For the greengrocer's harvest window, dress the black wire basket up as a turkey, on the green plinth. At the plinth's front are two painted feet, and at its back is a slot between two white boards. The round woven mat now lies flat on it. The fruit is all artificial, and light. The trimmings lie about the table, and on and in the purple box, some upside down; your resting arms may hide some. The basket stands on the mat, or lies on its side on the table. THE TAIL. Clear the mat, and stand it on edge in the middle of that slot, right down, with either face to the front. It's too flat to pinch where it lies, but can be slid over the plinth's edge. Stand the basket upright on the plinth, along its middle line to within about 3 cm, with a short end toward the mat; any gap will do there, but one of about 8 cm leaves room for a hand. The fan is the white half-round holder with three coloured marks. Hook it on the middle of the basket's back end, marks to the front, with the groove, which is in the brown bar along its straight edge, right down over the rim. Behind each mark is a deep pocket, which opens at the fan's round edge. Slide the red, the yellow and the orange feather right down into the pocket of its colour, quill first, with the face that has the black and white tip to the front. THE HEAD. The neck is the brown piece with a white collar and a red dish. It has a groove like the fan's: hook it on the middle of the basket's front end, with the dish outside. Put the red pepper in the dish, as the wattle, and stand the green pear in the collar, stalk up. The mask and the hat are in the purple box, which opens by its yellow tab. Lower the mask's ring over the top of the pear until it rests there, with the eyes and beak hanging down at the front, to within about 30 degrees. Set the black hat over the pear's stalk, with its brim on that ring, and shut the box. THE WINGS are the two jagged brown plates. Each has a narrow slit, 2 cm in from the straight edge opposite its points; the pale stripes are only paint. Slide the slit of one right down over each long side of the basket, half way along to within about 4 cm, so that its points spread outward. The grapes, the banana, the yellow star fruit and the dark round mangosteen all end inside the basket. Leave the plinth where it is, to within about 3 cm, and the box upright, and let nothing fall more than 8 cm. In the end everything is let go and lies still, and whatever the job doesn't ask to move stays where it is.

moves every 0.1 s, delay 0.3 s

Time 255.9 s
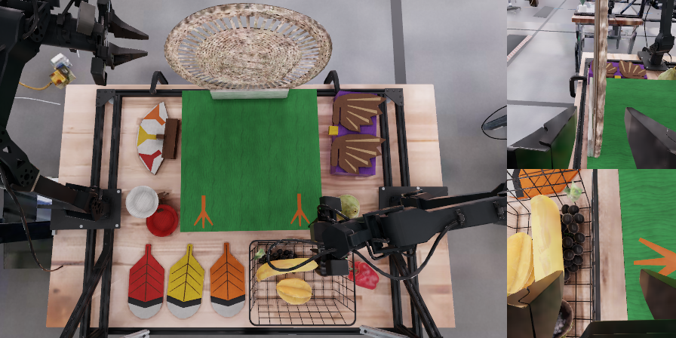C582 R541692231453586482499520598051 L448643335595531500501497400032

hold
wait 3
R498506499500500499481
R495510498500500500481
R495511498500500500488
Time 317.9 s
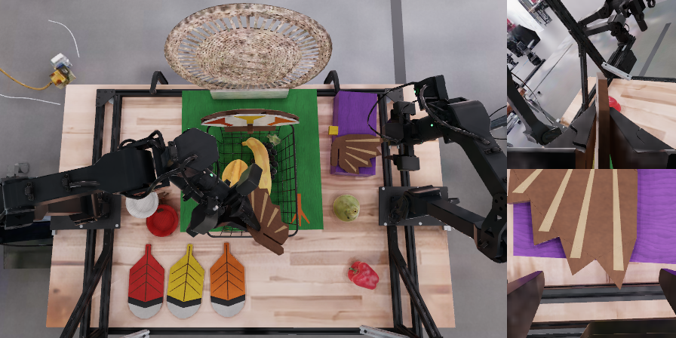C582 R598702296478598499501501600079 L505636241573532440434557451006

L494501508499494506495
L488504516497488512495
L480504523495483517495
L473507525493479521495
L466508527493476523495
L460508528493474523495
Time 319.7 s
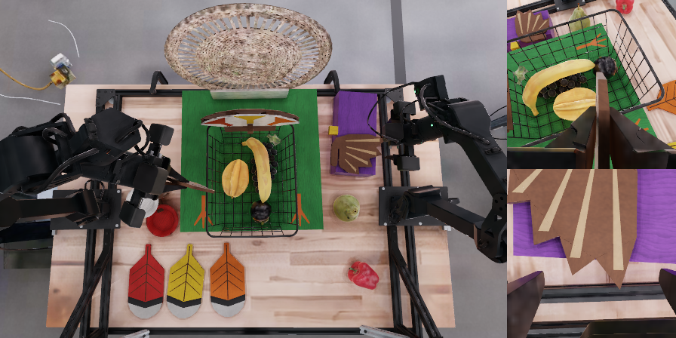C582 R598702296478598499501501600079 L470642262567573485469508405006

L502525510497482520495
L502531514498477525495
L500527513500478523495
L499518509501485515495
L499507503501494506495
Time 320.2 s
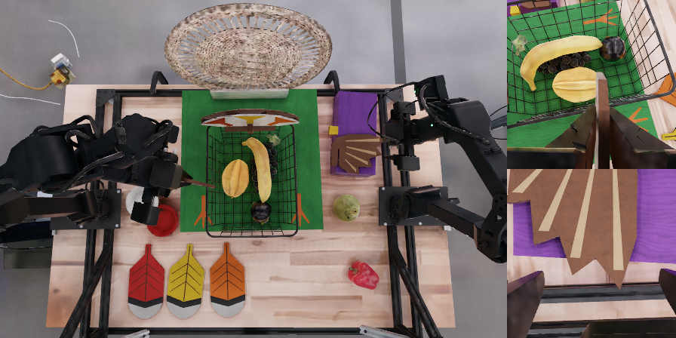C582 R598702296478598499501501600079 L471650266550587495489500401006

hold
hold
hold
hold
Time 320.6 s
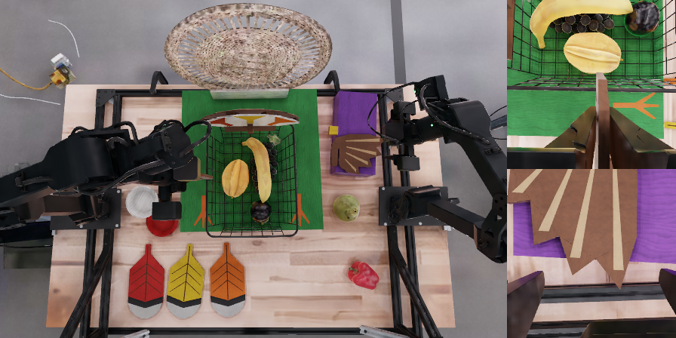C582 R598702296478598499501501600079 L471655268538593501502501400006

L502506499
L502513499499499501495
L503517499
L503516500
L503517500
L504518500
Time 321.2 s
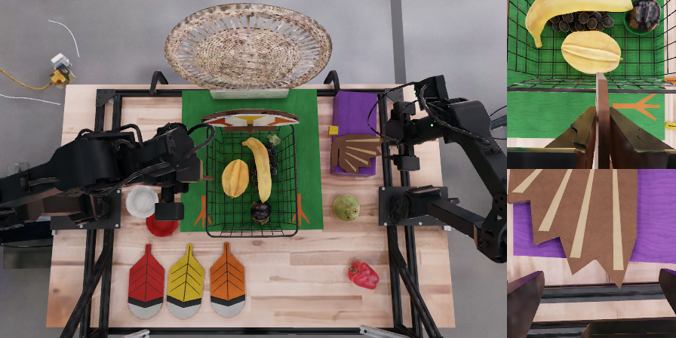C582 R598702296478598499501501600079 L471659267537593501502500400006

L502512499
L502510500
L502511500
L502513500
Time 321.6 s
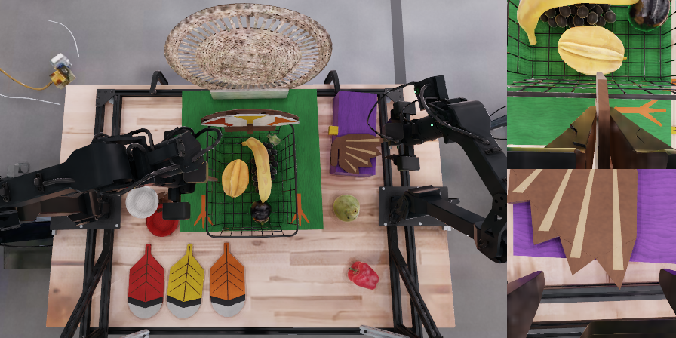C582 R598702296478598500501501600079 L473665267537593501502500400006

L501508500
L501505500
L502505500
L501506500
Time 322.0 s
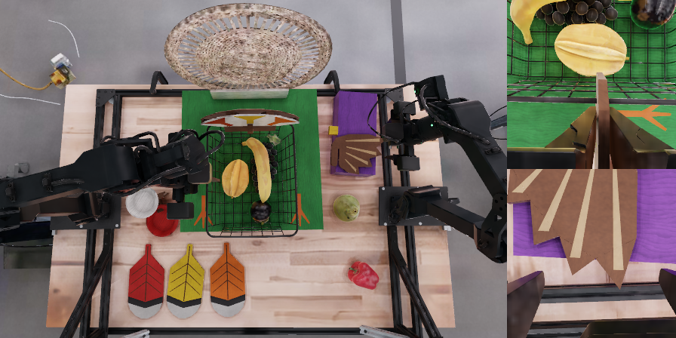C582 R598702296478598500501501600079 L473669267537593501502500400006

L501506500
L501505500
L501505500
L500505500
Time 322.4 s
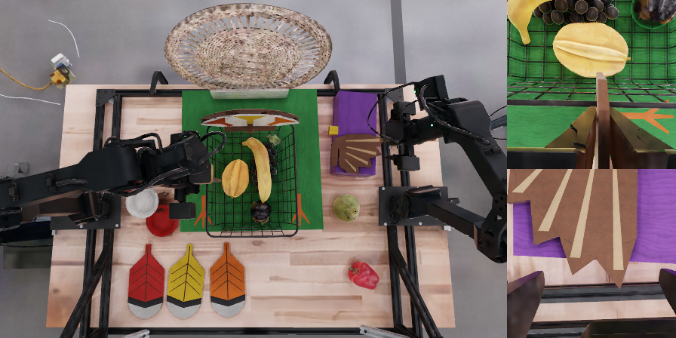C582 R598702296478598500501501600079 L474671267537593501502500400006

L500502499
hold
hold
L500502500
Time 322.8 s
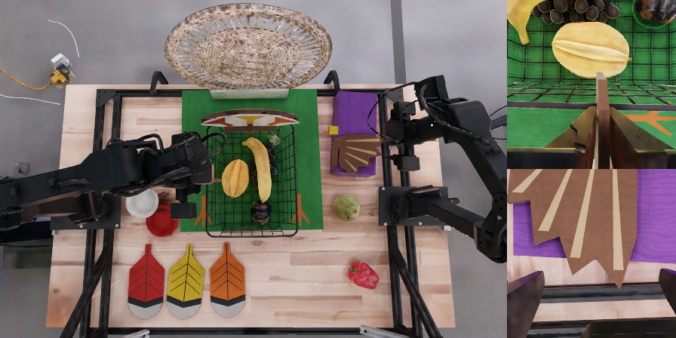C582 R598702296478598500501501600079 L474672267537593501502500400006

L500502500
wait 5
L500501500500500500514
L500501501500500500514
L500501500500500500511
L500498500
hold
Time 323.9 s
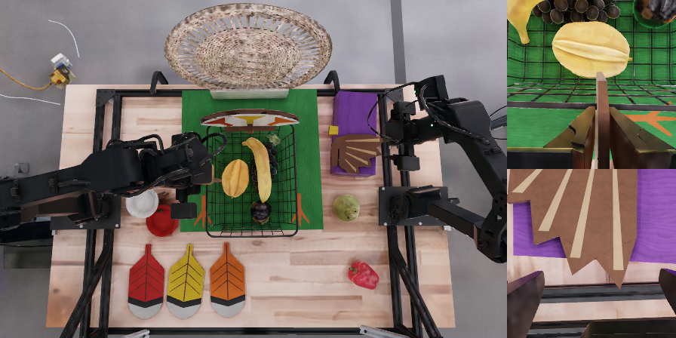C582 R598702296478598500501501600079 L474673267537593501502500400017

hold
hold
hold
hold
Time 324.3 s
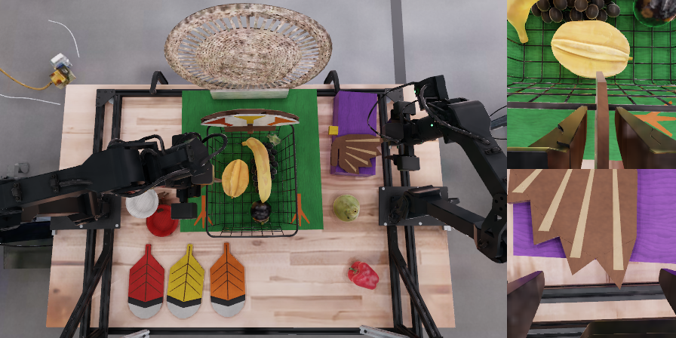C582 R598702296478598500501501600079 L474673267537593501502500400018

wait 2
L493484500
L487468500
L488460502499500498500
L490462502499499498500
L508469508497497492500
L521474512495495487500
L529477515493493484500
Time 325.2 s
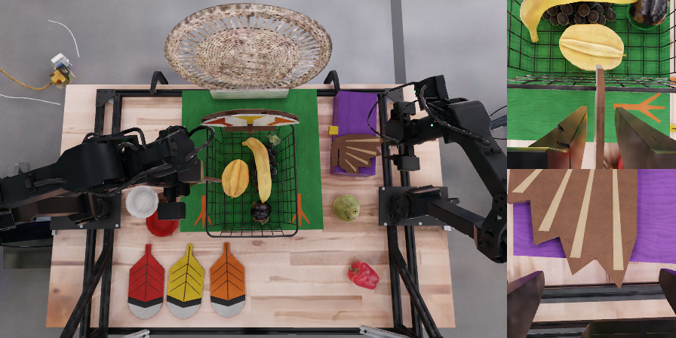C582 R598702296478598499501501600079 L470659268539592501503499400018

L531475515492493483500
L531474516492493483500
L531475516493493483500
L531475517493493483500
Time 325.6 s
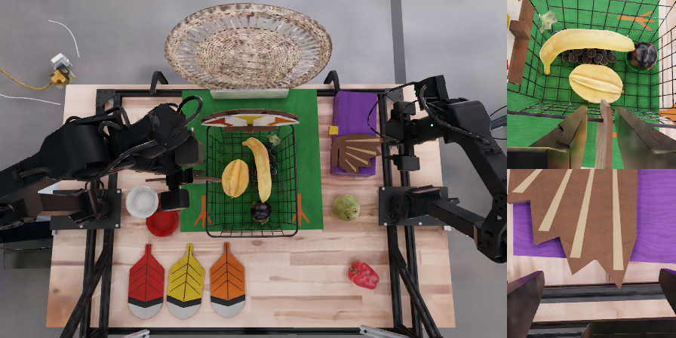C582 R598702296478598500501501600079 L480649273557582498511490401018

L531475516493494483500
L531474516493493483500
L530474516493493483500
L526478513493494486500
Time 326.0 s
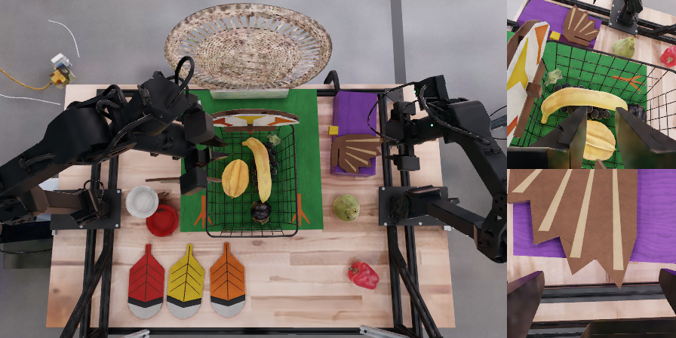C582 R598702296478598500501501600079 L493639280575566497517477404018

L520483511494496488500
L511490506497498493500
L504497501
hold
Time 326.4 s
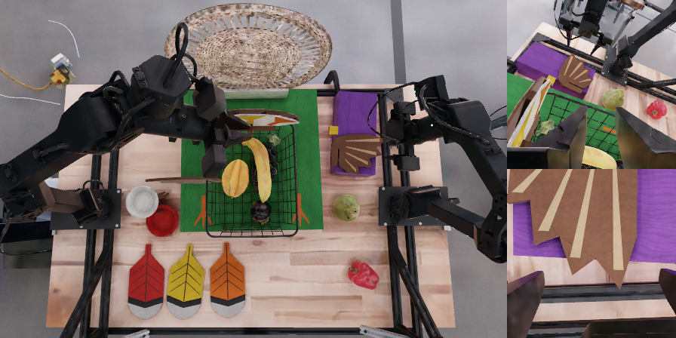C582 R598702296478598500501501600079 L503631286587549500519465408018

hold
hold
hold
R498507501
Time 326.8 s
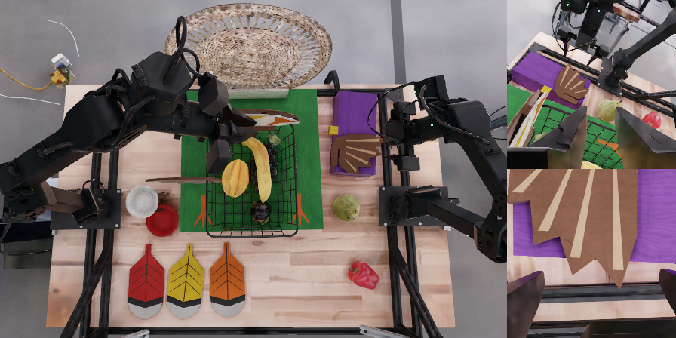C582 R598702296478598500501501600079 L504630287588547500519464409018

R494523501
R491535500
R493530498500500501500
R497514499
R499503500
hold
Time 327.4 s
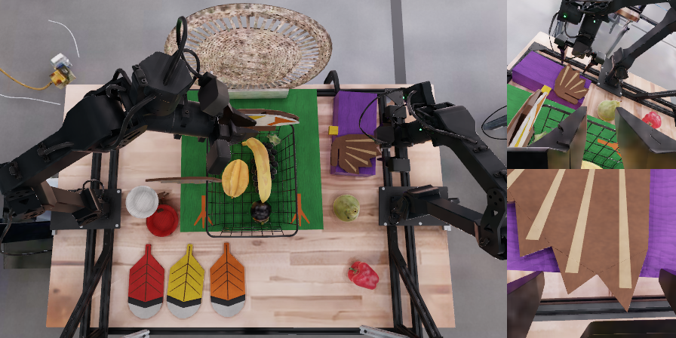C582 R596711296478597500501500600079 L504630287588547500519464409018

hold
hold
hold
hold
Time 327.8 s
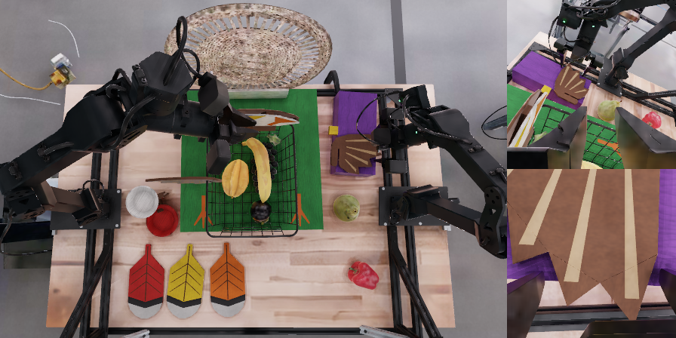C582 R595714296477597500501500600079 L504630287588547500519464409018

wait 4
R500500500500500500460
R501500500500500500460
R500500501500500500460
R500500500500500500460
R500500500500500500460
R500500500500500500460
